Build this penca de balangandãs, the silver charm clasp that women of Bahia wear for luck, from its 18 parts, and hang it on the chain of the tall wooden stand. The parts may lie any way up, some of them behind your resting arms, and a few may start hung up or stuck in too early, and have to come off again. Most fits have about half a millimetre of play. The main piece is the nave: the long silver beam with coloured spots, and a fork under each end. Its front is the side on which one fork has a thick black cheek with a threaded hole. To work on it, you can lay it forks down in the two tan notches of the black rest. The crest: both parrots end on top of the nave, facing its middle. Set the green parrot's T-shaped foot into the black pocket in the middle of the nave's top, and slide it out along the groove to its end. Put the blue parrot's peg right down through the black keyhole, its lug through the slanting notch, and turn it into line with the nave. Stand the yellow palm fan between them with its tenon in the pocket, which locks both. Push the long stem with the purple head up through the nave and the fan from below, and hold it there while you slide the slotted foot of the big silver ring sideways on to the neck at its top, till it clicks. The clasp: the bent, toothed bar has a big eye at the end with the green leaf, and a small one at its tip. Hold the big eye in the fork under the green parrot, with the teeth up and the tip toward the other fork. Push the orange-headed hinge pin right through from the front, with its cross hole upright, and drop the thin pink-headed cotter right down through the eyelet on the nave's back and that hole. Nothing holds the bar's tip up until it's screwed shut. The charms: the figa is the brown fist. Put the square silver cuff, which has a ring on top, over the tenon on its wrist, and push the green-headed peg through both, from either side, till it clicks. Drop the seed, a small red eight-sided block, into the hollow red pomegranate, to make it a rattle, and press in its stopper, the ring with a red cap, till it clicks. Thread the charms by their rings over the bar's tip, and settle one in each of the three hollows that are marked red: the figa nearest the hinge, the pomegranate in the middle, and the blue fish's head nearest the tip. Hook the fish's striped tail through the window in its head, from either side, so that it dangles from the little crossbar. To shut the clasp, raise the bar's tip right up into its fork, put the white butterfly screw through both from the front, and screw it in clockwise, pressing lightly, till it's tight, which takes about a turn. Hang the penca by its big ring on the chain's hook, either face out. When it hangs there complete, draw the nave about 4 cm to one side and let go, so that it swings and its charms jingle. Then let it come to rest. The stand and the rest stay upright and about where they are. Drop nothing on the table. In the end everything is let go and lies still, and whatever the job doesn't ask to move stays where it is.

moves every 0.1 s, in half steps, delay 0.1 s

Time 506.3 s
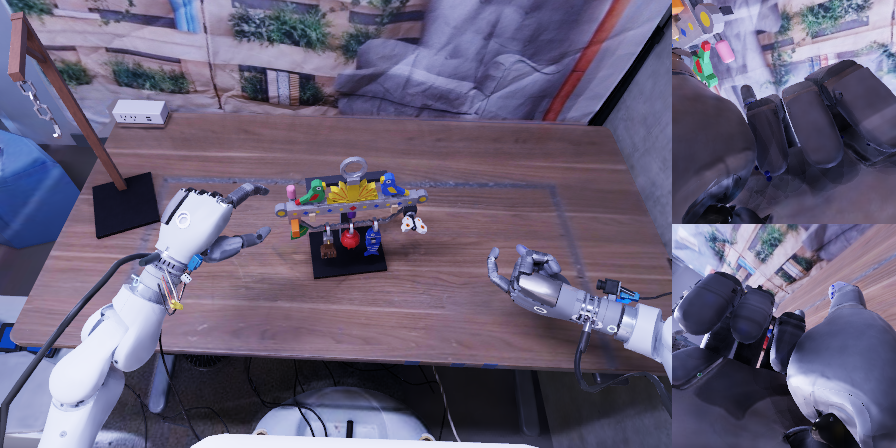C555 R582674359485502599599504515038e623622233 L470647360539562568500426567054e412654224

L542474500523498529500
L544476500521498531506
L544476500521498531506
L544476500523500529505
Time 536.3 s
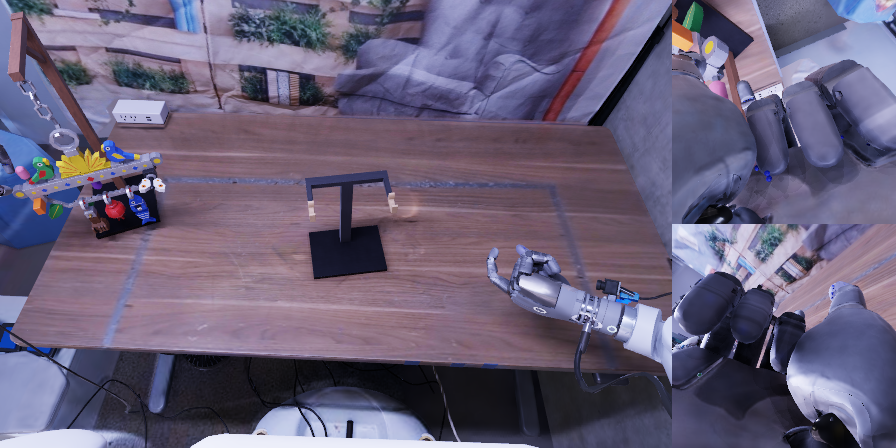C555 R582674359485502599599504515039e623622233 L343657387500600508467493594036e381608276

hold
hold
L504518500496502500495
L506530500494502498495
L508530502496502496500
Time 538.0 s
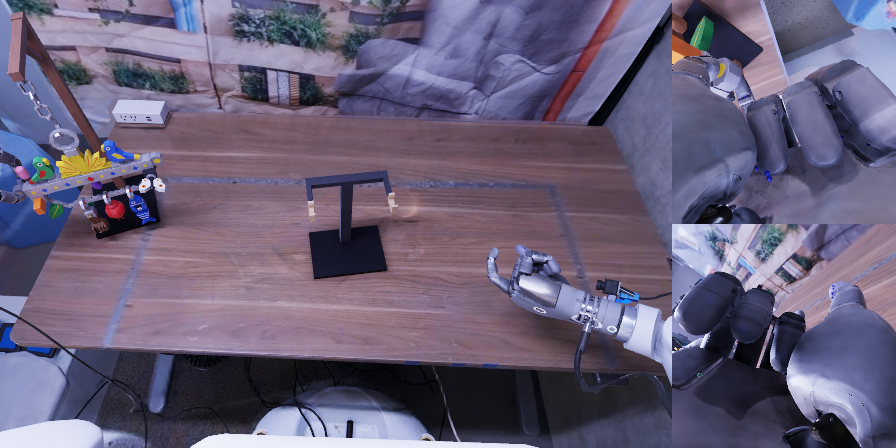C555 R582674359485502599599504515039e623622233 L345666388501600504468496595014e384609282

L500502500500500500495
L500502500500500500495
L500500500500500500495
L500500500500500500506
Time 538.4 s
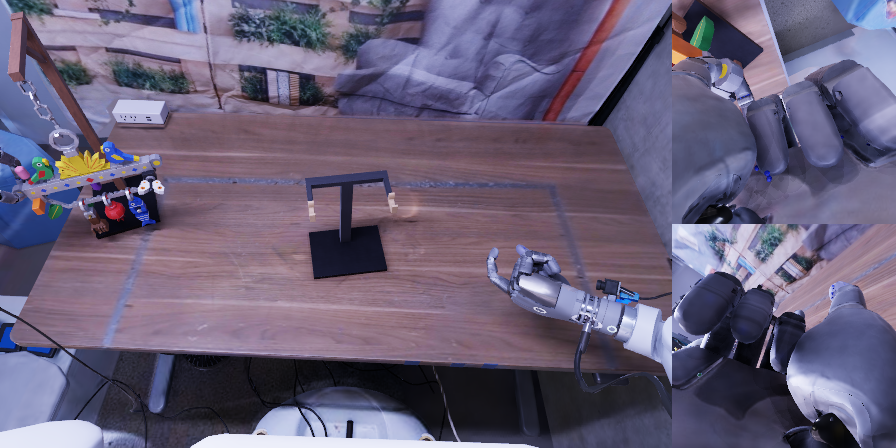C555 R582674359485502599599504515039e623622233 L345666387501600504468496595012e384609282

hold
hold
hold
hold
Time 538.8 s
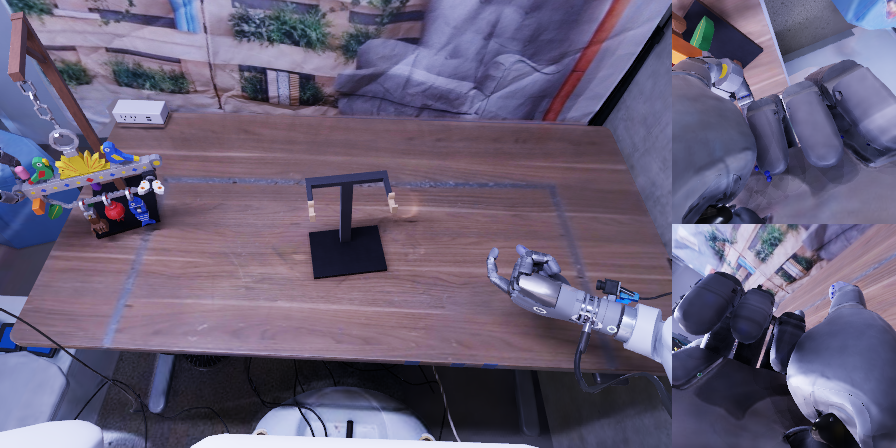C555 R582674359485502599599504515039e623622233 L345666387501600504468496595012e384609282

L496498498498500502500
L492496498498500504500
L486492495496500508500
L482488493496500510500
L476484491497500512500
L473482489495500514500
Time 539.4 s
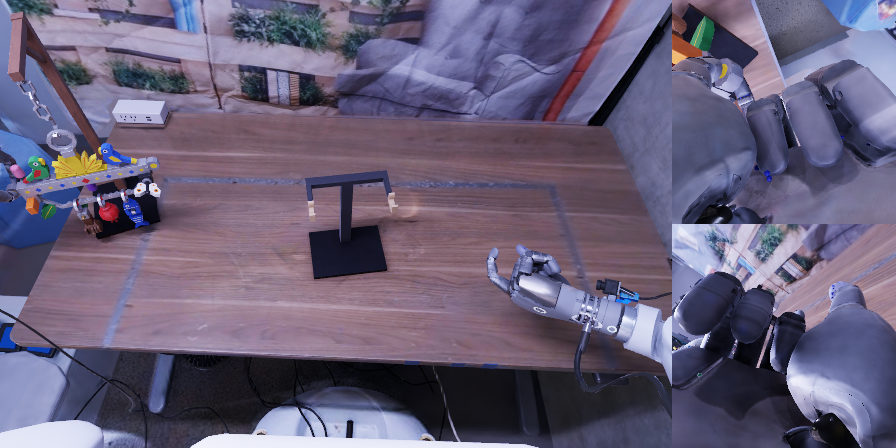C555 R582674359485502599599504515039e623622233 L342665387496600502469497595012e383608281

L473480489495500514500
L474480491495500514500
L478484493497500512500
L482486493496500510500
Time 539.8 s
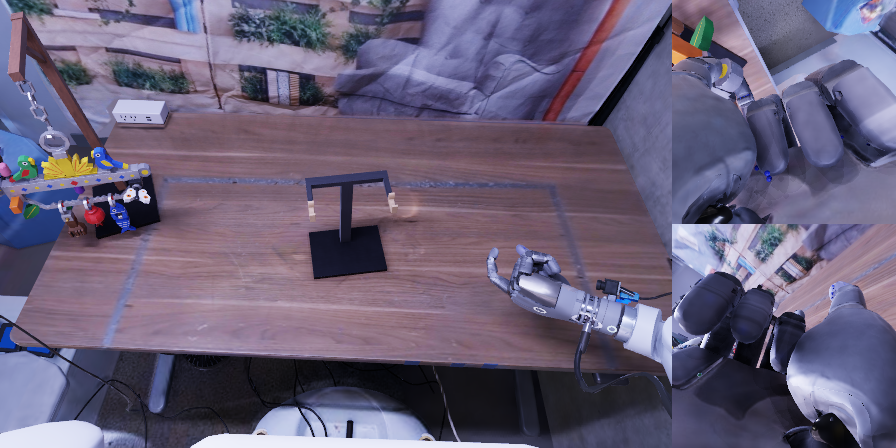C555 R582674359485502599599504515039e623622233 L338661385487599499469497595012e382606280

L488490495498500506500
L490494496
L496496498
L496498498
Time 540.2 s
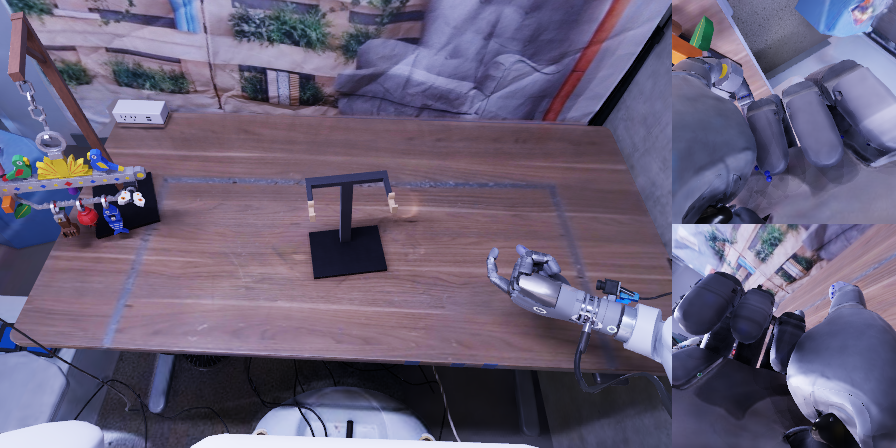C555 R582674359485502599599504515039e623622233 L336660384484599498469497595012e382605279

hold
hold
hold
hold
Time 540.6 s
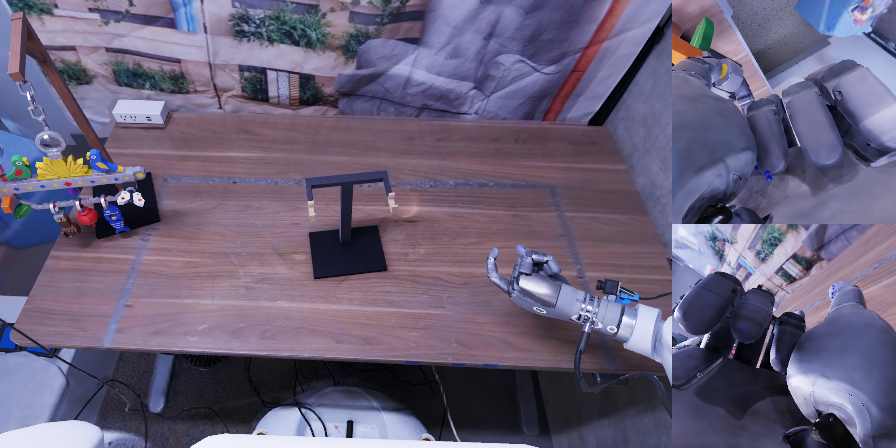C555 R582674359485502599599504515039e623622233 L336660384484599498469497595012e382605279

hold
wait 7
L500500500500500502519
L500500500500500502519
L502500500500500500511
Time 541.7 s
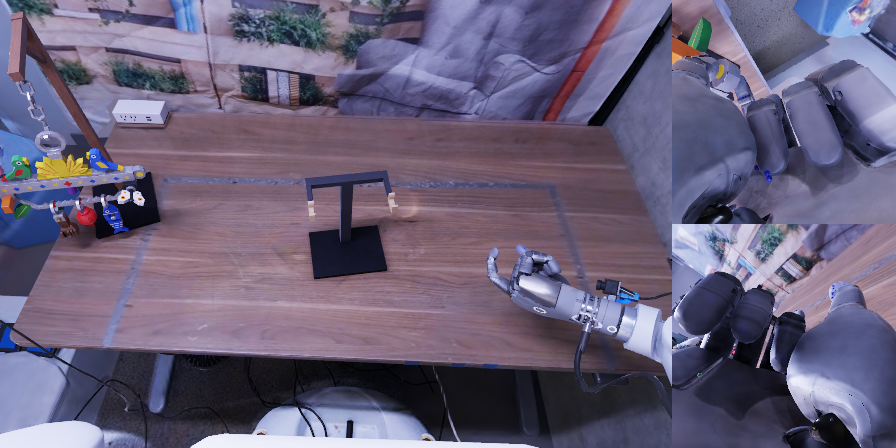C555 R582674359485502599599504515039e623622233 L335659384483598498469496595021e381605279

hold
hold
hold
hold
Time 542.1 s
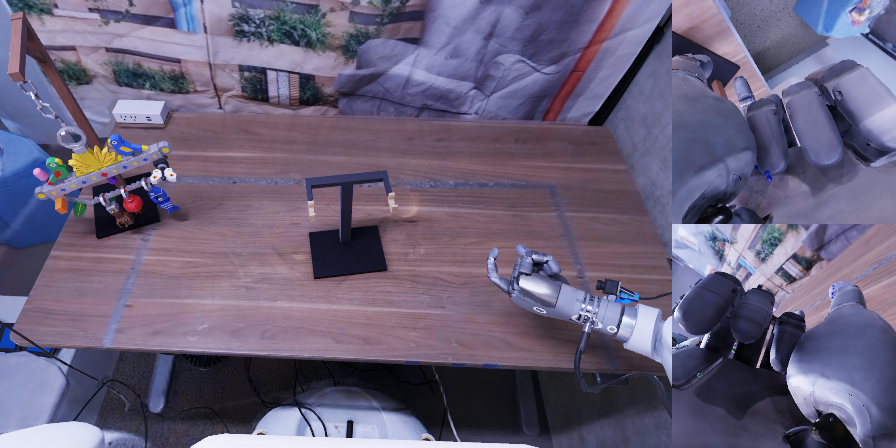C555 R582674359485502599599504515039e623622233 L335659384483598498469496595026e381605278

L496490498500500500517
L492480494500500500517
L480458493500500500509
L469442489
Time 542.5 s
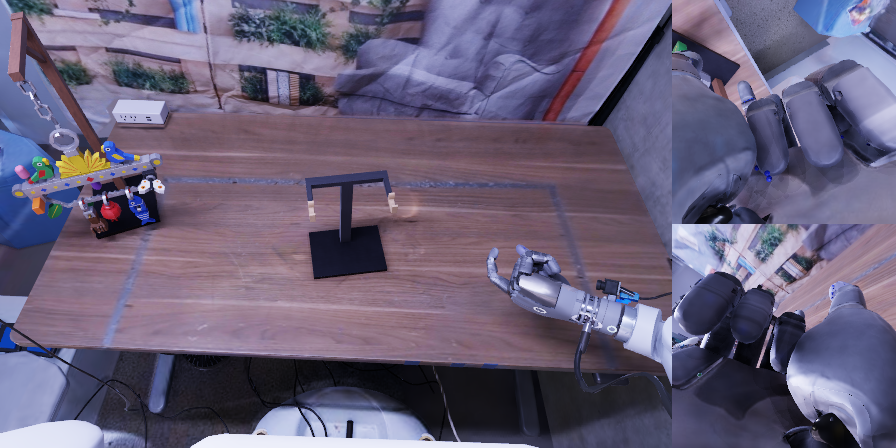C555 R582674359485502599599504515039e623622233 L334657383483599498470497595041e381603279

L469432473
L474432457
L477458433
L483484427
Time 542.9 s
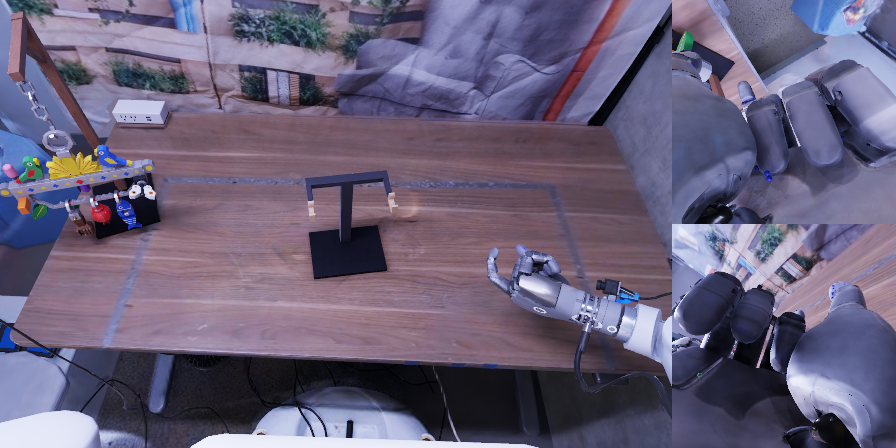C555 R582674359485502599599504515039e623622233 L330645378484599500469495595042e380598278

L485506427494500504500e487520433
L487512443492500504500e494522458
L500502464
L501500470
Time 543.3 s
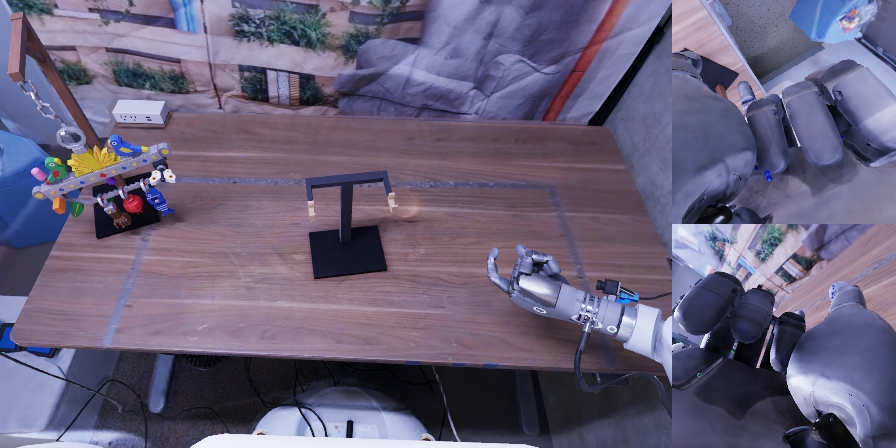C555 R582674359485502599599504515039e623622233 L328643366483599498469497595042e378600267

L499506468
L499506472e499528482
L501504480e502532490
L504496490
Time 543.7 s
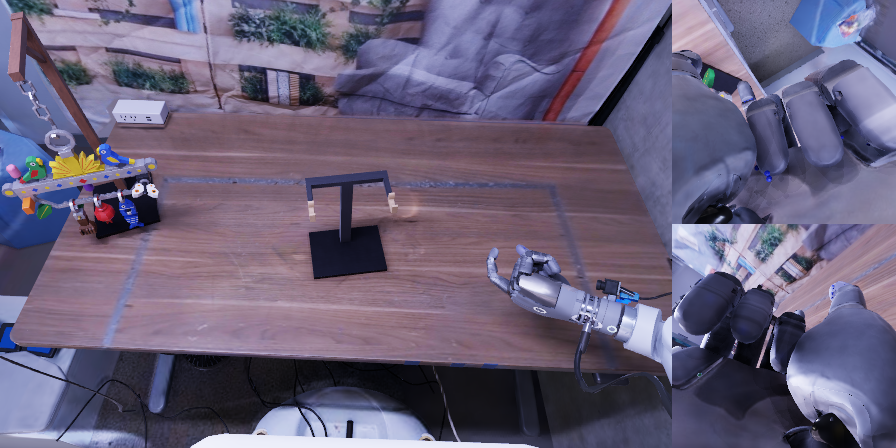C555 R582674359485502599599504515039e623622233 L328645360482598496469498595042e377603262

L502490492
L499498484
L501502484
L500502490e502516498
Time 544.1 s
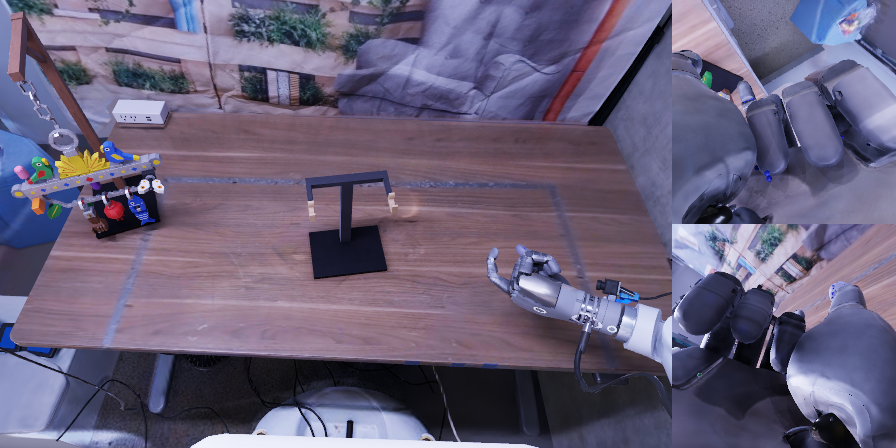C555 R582674359485502599599504515039e623622233 L328643358483598498469497595042e377605261

Le502514504
L502496504
L500496504
hold
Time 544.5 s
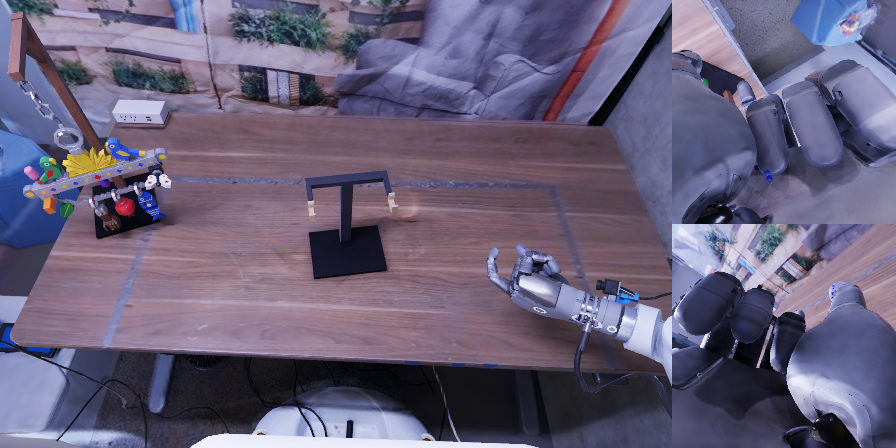C555 R582674359485502599599504515039e623622233 L328644357483599498469497595042e378607261

hold
hold
hold
hold
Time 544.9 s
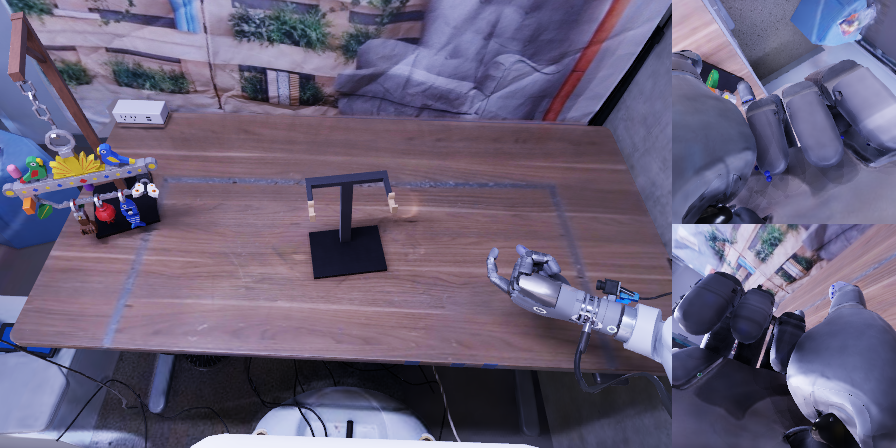C555 R582674359485502599599504515039e623622233 L328644357483598498469497595042e378607261

hold
hold
hold
hold
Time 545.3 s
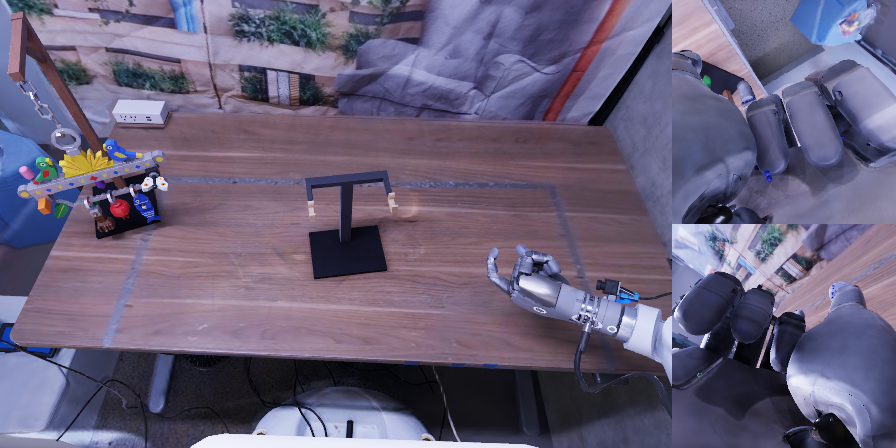C555 R582674359485502599599504515039e623622233 L328644357483598498469497595042e378607261

hold
hold
hold
hold
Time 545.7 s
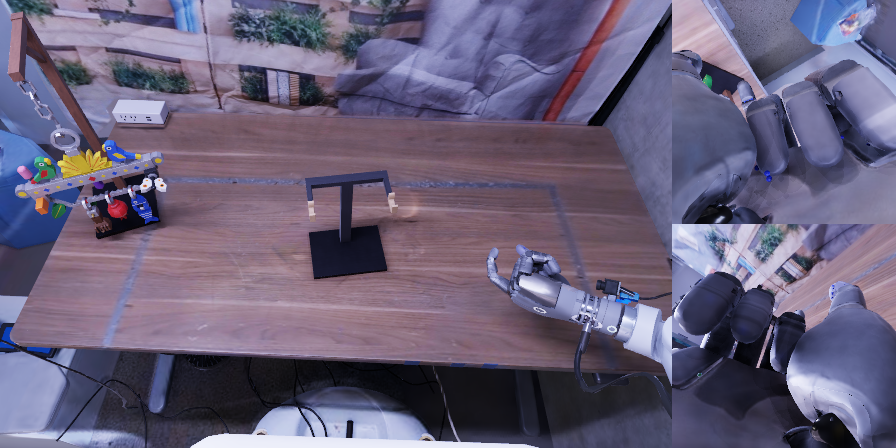C555 R582674359485502599599504515039e623622233 L328644357483598498469497595042e378607261

hold
hold
hold
hold
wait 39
done
